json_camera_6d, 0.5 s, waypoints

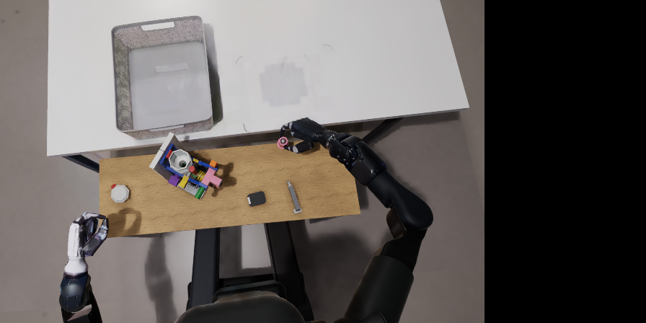R 126 -59 1082, -81 43 40, -42 -90 12, 25, tips -55 89 160, -59 135 172, -48 91 112, -66 101 104, -85 106 97. L -340 140 870, 83 -56 5, -54 -82 -16, 0, tips -4 104 160, -6 136 166, 13 109 112, 26 107 111, 47 108 113. Camera 1061, -1 -22 -97
{"right": {"position": [0.126, -0.059, 1.082], "rotation": [-0.411, 0.072, -0.909, -0.418, -0.901, 0.118], "gripper": 0.025, "thumb": [-0.055, 0.089, 0.160], "index": [-0.059, 0.135, 0.172], "middle": [-0.048, 0.091, 0.112], "ring": [-0.066, 0.101, 0.104], "little": [-0.085, 0.106, 0.097]}, "left": {"position": [-0.340, 0.140, 0.870], "rotation": [-0.131, -0.109, 0.985, -0.543, -0.824, -0.163], "gripper": 0.000, "thumb": [-0.004, 0.104, 0.160], "index": [-0.006, 0.136, 0.166], "middle": [0.013, 0.109, 0.112], "ring": [0.026, 0.107, 0.111], "little": [0.047, 0.108, 0.113]}}

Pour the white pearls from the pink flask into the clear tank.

{"right": {"position": [0.050, -0.063, 1.047], "rotation": [-0.388, 0.274, -0.880, -0.613, -0.789, 0.025], "gripper": 0.000, "thumb": [-0.055, 0.089, 0.160], "index": [-0.059, 0.135, 0.172], "middle": [-0.048, 0.091, 0.112], "ring": [-0.066, 0.101, 0.104], "little": [-0.085, 0.106, 0.097]}, "left": {"position": [-0.340, 0.140, 0.870], "rotation": [-0.131, -0.108, 0.985, -0.543, -0.824, -0.163], "gripper": 0.000, "thumb": [-0.004, 0.104, 0.160], "index": [-0.006, 0.135, 0.166], "middle": [0.013, 0.109, 0.112], "ring": [0.026, 0.107, 0.111], "little": [0.047, 0.108, 0.113]}}
